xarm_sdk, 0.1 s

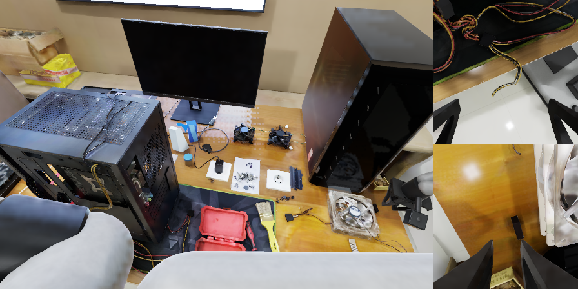R 410 -500 56, 10 9 -99, 41 90 12, 27. L 184 398 92, 42 -29 -86, -57 -82 0, 88. Base. Camera 64 57 689, 70 0 -72, 1 -100 0
right.set_servo_cartesian([410.3, -500.1, 56.2, 173.2, 2.9, 155.2])
right.set_gripper_position(257)
left.set_servo_cartesian([184.3, 398.1, 91.8, -179.8, -30.4, -34.9])
left.set_gripper_position(834)
base.move(0.0, 0.0, 0.0)

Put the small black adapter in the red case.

right.set_servo_cartesian([422.5, -488.9, 55.2, 172.6, 4.5, 160.5])
right.set_gripper_position(250)
left.set_servo_cartesian([181.2, 399.7, 92.3, -179.8, -29.9, -34.9])
left.set_gripper_position(850)
